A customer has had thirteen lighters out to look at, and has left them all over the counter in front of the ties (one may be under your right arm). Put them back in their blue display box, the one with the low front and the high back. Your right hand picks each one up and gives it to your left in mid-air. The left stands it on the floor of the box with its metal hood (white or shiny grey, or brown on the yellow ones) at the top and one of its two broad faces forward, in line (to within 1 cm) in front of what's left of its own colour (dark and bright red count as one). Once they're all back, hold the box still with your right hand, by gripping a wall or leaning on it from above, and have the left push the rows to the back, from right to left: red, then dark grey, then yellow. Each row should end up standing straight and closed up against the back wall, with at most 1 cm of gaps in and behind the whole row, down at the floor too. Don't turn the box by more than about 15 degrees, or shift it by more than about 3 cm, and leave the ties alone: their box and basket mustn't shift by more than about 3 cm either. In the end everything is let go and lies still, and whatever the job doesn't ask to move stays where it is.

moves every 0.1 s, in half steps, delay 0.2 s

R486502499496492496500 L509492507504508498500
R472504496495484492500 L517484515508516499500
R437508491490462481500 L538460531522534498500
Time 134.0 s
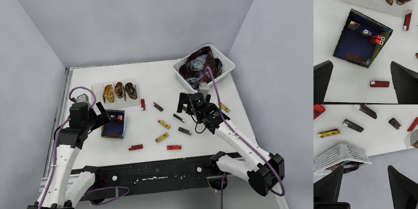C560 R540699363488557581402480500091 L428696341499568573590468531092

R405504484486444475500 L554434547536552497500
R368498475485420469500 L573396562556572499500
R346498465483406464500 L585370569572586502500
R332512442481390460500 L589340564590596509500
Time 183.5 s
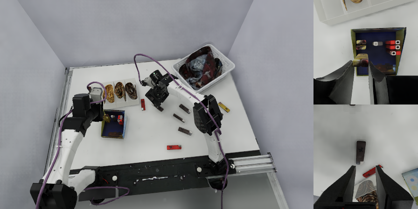C560 R500729382468592521436495423040 L425701353508571571600498491023

R502522500504508496500 L498506502
R500516498 L498506502
R500516496 L500504502
R501514492 L500502500
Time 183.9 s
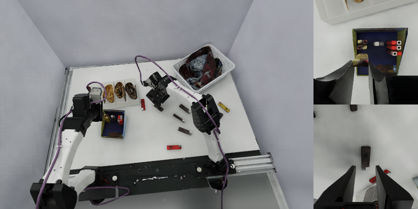C560 R501731383470592524433498426040 L425702353506571570600498493023

R501514492
R501514492
R501510492
R500504496
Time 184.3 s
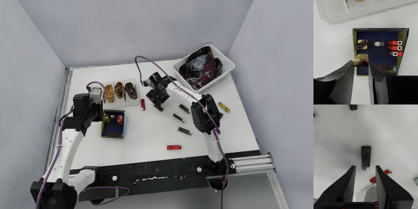C560 R501732383471593524432498427041 L425702353506571570600498494023

hold
hold
R502496502
R500496502
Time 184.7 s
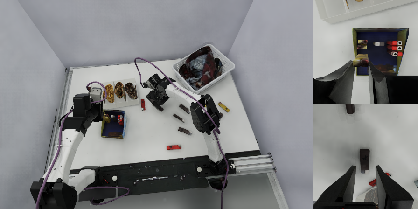C560 R501733382472593524432499427041 L425702353506571570600498494023

R500496500
R500496500
R500496500
hold
R500496500
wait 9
R500502502 L500516504
R500510502 L500530506
R500522502 L499560508
R500536502 L501578512
R500548502 L501588514
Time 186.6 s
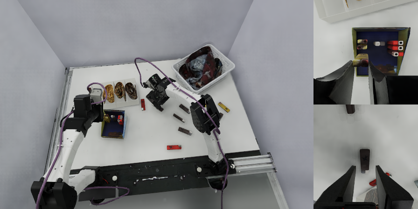C560 R501733382472593525432499427041 L425706352506572569600498494023

R500556504 L501588516
R498552506 L500564520506500499490
R498550506 L500542522508500499490
R498542504 L500518524510500499490
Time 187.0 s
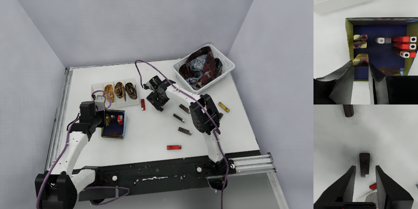C560 R501737382472593525432499427041 L424722351506574567600498494023

R500538502 L500510520508500501490
R502534500 L499506514
R502534498 L499506510
R504534498 L500506506
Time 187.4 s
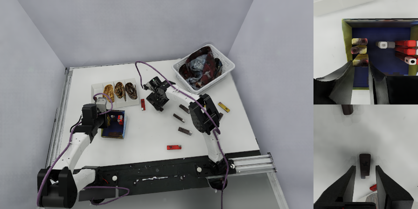C560 R501738383471592526432499427041 L424724353506571570600498494023

R504530496 L500508504
R504520498 L500508502
R500506500 L500508500
L500508500
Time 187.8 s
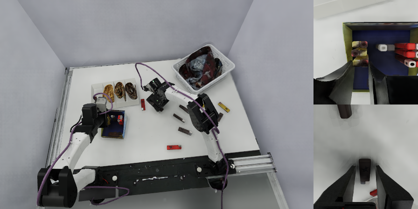C560 R501742382472593524432499427040 L424724354506570571600498494023

L500504500
hold
hold
hold
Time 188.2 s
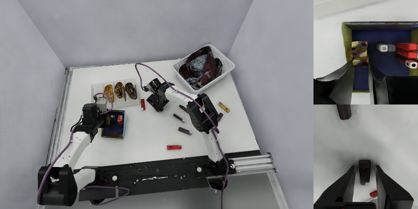C560 R501742382472593524432499427040 L424725354506571570600498494023

hold
R500500500500500500471 L500504500498500500514
R500500502500500500471 L500508498496500500508
R500500500500500500479 L500508498498500500506
R500500500498500500490 L500506500
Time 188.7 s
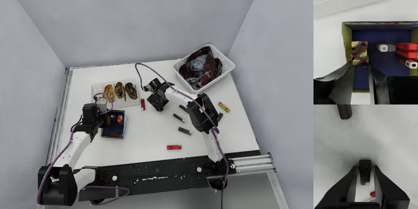C560 R501742382472593525432499427023 L424725354506572569600498494033

R500500498500500500490
R500500498498500500490
R498482500 L500484500506500500500
R498462500 L500468502512500499500
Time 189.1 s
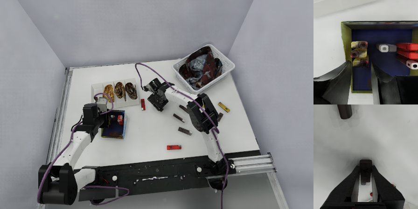C560 R501742382472593525432499427023 L424726354506572570600498494030

R491424493499492508490 L502442502520500498500
R481386486499486516490 L504418504530502499500
R460368469501468534490 L528416506531516493500
R444346453504452550490 L551426508527530490500
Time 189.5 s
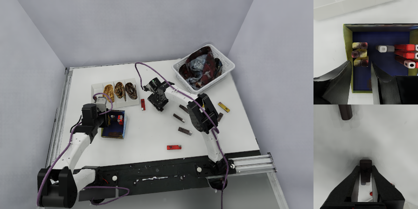C560 R501740381472594522432497426023 L425720354506566575600498494030

R429336434512434573490 L596426506526556482536
R425344413515420586490 L630416503530576478536
R431358394520410592490 L662386487540598473526
R429356392526404598490 L679358475551612470500
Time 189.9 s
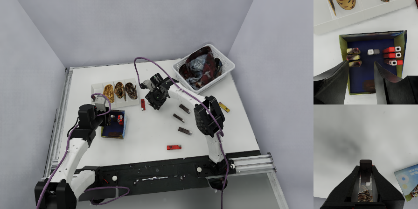C560 R494724373446583513454483413023 L432713355523557579597493477064

R441352393534406601490 L675340452557616471500
R453344394540408604490 L666334434559618471500
R470354403540420594490 L639352419556608475500
R483364412537432583490 L616368413552598478500
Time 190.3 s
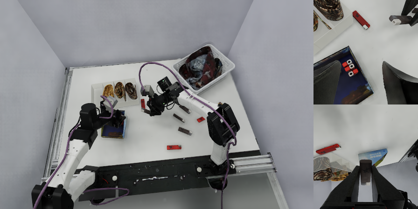C560 R488711357418555489499480402023 L455699351566537565573488432066

R489394441529450563490 L590408435540572483500
R495420459520466544490 L576438460531550489500
R498442478516480529490 L563464485523530492500
R501458484510486521490 L554482503514516495500
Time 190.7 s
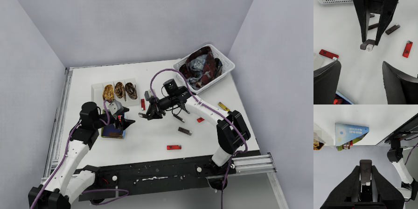C560 R485699347409532472528495404023 L470688343589520540542497409066

R503462488509490517490 L536488507510508497500
R505460490507492515490 L519488508508502497500
R505462490507494513490 L507486507506500497500
R505464490507494513490 L504488504
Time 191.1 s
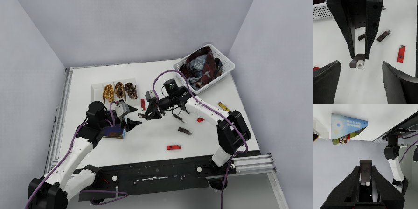C560 R485699347409529470531498405023 L477687342593517533534501406066

R505466492505494510490 L502494502
R503476492503496508490
R502490496
hold
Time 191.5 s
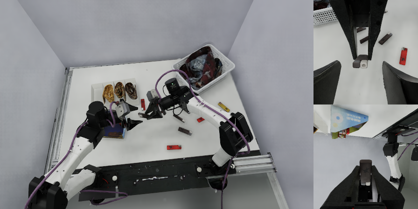C560 R486694346408525469533502406023 L477686343593515534534503406066

R500504500
R500506500
R500506502
R500506502
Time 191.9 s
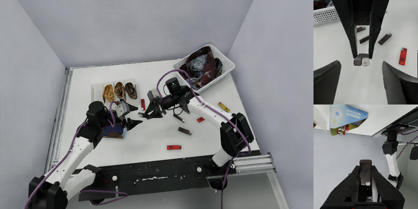C560 R486693345408524468534503406023 L477686343593515534534502406066

R500504502
R500504502
R500504502
R500504502
R500504502
R500504502
hold
R500504502
hold
R500504502
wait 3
L500498500500500500460
L500498500500500500460
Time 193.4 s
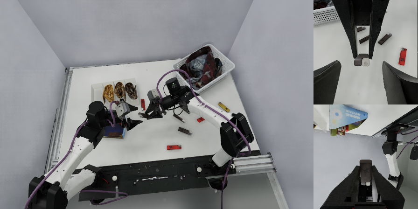C560 R486694345408524468533503406023 L477686343593515534534502406066

L500498500500500500460
L500498500500500500485
L500498500500500500489
L500498500500500500490
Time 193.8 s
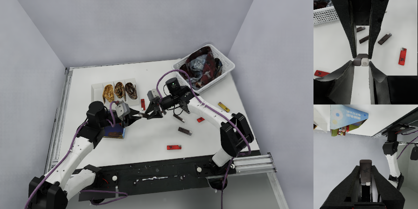C560 R486694346408524469533503406023 L477686343593515534534502406023

L500498500500500500491
L500498500500500500491
R500502500500500500519
R500502500500500500519
R500502500500500500516
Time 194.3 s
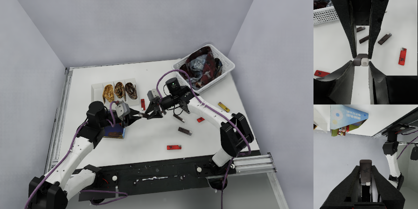C560 R486694346408524469533503406024 L477686343593515534534502406022

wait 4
R512498505
R523494508
R539490513 L498500504500498502490
R549482510 L496500506498494502490
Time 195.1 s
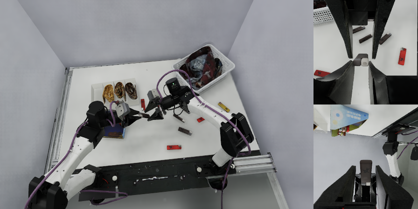C560 R487694347408525470532503405041 L477686343593516534534502406022

R540476501 L480506524485478507490
R525470494502492502500 L462516543475462510490
R506488472499494492500 L433528561458438517490
R496508455494496477500 L406542570448418522490
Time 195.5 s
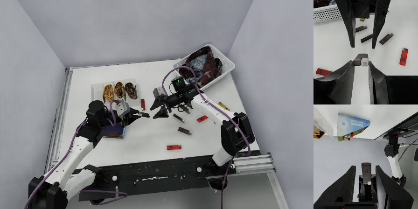C560 R493696350408527472529501404041 L476685345590518539540500408022

R498544432488504453500 L372556566438400527490
R503572412488510433500 L351564552435392533490
R528594400491518413500 L335566528437390535490
R557606394496526399500 L327564506439390537490
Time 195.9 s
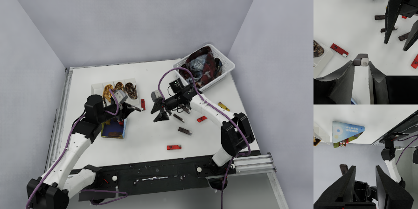C560 R492701343414540470530492405041 L463687355566538565573488432022

R590602403509530392500 L340568489449402536490
R611592415519532389500 L355572480455414534490
R621574440531530398500 L395572481468440527490
R626560458540528409500 L427568488478460518490
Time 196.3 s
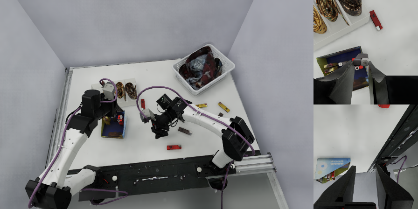C560 R497718325440576475517481403041 L443692356525562574596491475022

R608552481538524429500 L456546494489476511490
R589548493535518447500 L472538496494486505490
R560540505525514468500 L480534494496490504490
R535536509518510481500 L484530495496492504490
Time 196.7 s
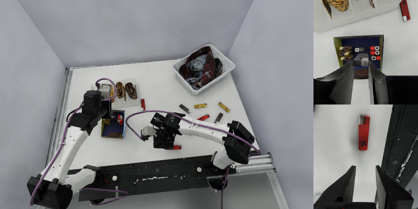C560 R511728318472596491504492400041 L436697355510569572599497490022

R515520509513506493500 L488526497496494502490
R501508508510502499500 L488522499498494502490
R498500504506500500500 L490522499
L492520499
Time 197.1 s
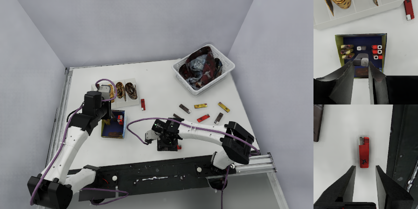C560 R516733319479598498499498400041 L436699354508570571600497491022

L494510500
R502496498 L498502504
R502496498
R502496498
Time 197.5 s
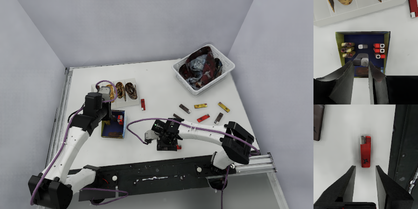C560 R515733319479598499499499400041 L435701354506571571600498493022

hold
hold
hold
hold
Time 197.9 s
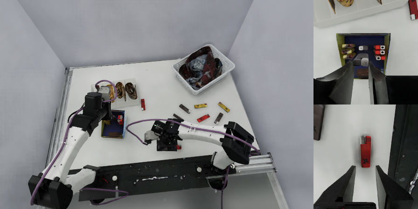C560 R515733319479598499499499400041 L435701354506570571600498494022

hold
hold
hold
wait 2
R498498502
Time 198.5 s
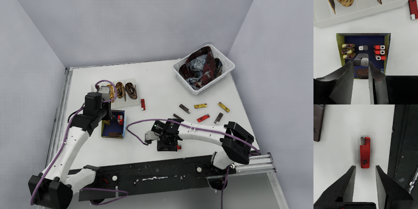C560 R516733319480598499499499400041 L435701354506570571600498494022

R498498502
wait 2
R498506502 L500516500
R496512502 L502532504
R496526504 L501560506
R496538504 L503576512
R496550502 L503582514
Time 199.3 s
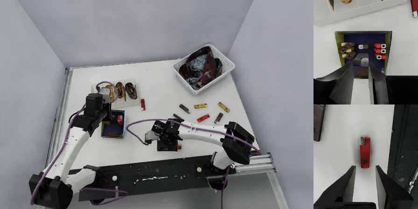C560 R516733319479598499499499400041 L434706354506572569600498494022

R498558502 L504578518508500499490
R498554502 L504552522510500497490
R496546502 L506528527512500497490
R496532504 L506506529514500497490
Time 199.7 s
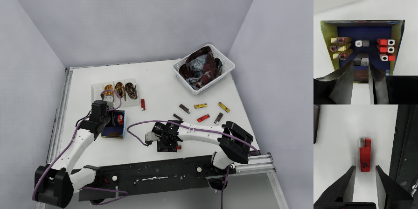C560 R516739319479598499499499400041 L434723352505575566600499494023

R496524504 L504498524514500497490
R498522502 L504494518510500497490
R502520500 L503494512508500499490
R504520498 L501494508
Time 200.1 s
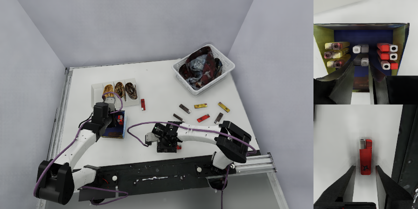C560 R515740319478598500499500400041 L434725354506572569600498494023

R504518498 L501494506
R502510500 L501494506
L501494506
L501494506
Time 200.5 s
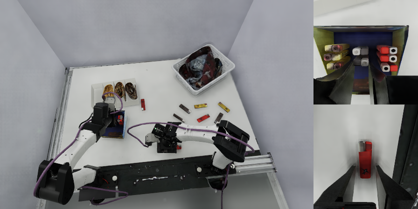C560 R516743319480598499499499400041 L434725355506572570600498494023

L500496504
hold
hold
hold
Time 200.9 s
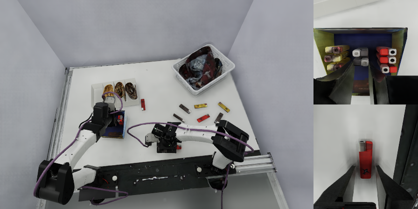C560 R515743319479598499499499400041 L435724355506571570600498494023

hold
R502500500500500500471 L500504498498500500514
R500500498500500500471 L500508498496500500508
R500500498500500500479 L500508498496500500506
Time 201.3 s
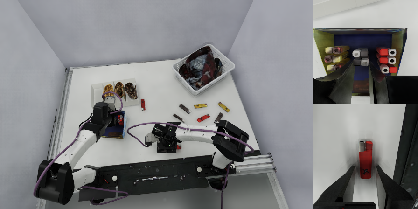C560 R515743319479598499499499400033 L435724355506571571600498494023

R500500498500500500490 L500508498
R502500500500500500490 L500506498
R502500500500500500490 L500504498
R500480500 L500486500504500498500
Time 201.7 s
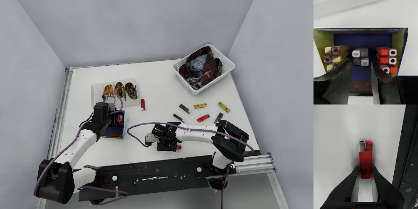C560 R515743319479598499499499400023 L435725355506571570600498494030

R498462500 L500468502510500497500
R496430500498508502490 L502442504520500496500
R490396501496516504490 L502418504529500494500
R476390504489534511490 L502428502525502494500
R472402498481550514490 L502448500516502495500
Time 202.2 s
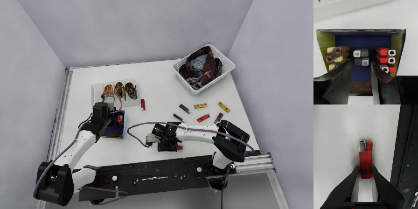C560 R516738319481598499498498400023 L435720356507566575600497494030

R472434494467572513490 L500476498508502499500
R467454491457588512490 L502490498
R446452499448604518490 L502492498
R429452506440614519490 L502492498
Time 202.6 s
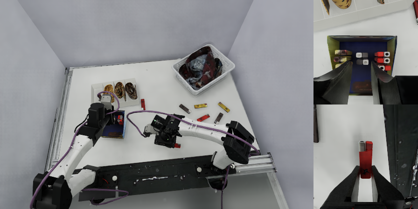C560 R513728320474597497471489405023 L434715356507561579600496494030

R418444517432622520490 L502490498
R412436525426628522490 L504490498
R406424538420630521490 L526478498506516500500
R405414552416630523490 L548468498510530501500
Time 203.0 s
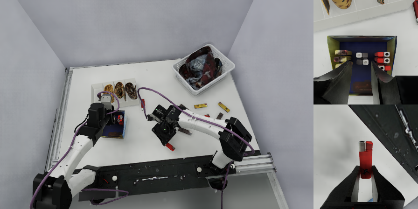C560 R506724323464593489427465441023 L434714356508560579600496494030

R408408567414624523490 L589442493520556502536
R415404577412618523490 L623420488528580502536
R425404582412608523490 L649392474542598503527
R435404587414600523490 L663368465552608504500
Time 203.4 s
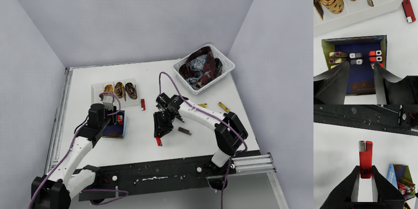C560 R497716332449585484414450510023 L442711354521557580597497477064

R447410584420586521490 L659354449560610503500
R457412583424576522490 L652350438564608501500
R466422571436560521490 L625372440558592501500
R473430562446550520490 L609396445552578500500
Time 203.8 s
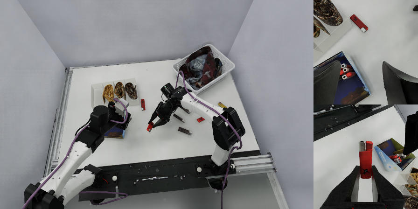C560 R492708343436575481434460564023 L463695348559541570574507433066

R478442542462532517490 L586436475538554499500
R481452531475520516490 L570466500528534498500
R482458521485510513490 L555484519518520498500
R485464517493506513490 L546492522514512497500
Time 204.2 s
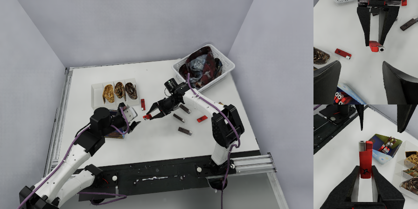C560 R490704349430569481451474583023 L476686342578529555551521417066

R487466515497502512490 L533492517510508497500
R489468513499500512490 L524484506510508497500
R489470511499500512490 L516478503510506497500
R491474511499500510490 L512484501508504499500
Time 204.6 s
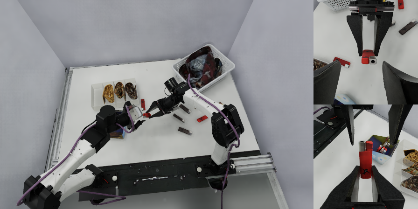C560 R489703350429567480454476585023 L480688345580528554549522416066

R496484506500500506490 L512488501506504499500
R498492504 L512488501506504499500
L508490501506504499500
L506494502
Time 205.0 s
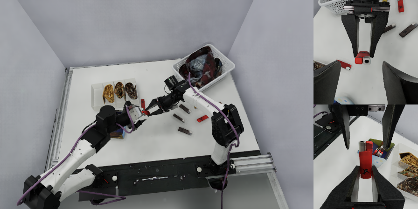C560 R488699351426564480455474585023 L480687345580526553548523416066

L504496502
hold
hold
hold
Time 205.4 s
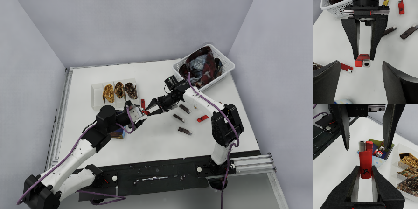C560 R488699352426564480455474585023 L481687346581525553548525416066

L502496498
hold
hold
hold
